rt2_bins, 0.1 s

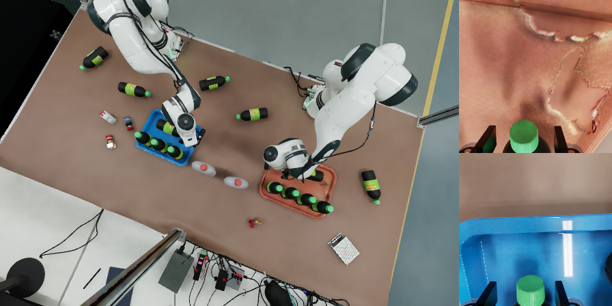R 452 -157 53, -2 -21 -98, 100 -6 -1, 61. L 423 472 47, -8 49 -87, -99 -15 1, 60. Camera 647 178 1193, -16 -5 -99, -36 93 1

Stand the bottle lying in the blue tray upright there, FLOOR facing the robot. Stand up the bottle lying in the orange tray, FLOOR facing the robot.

0 128 127 125 128 128 128 83 128 129 126 128 128 128 85
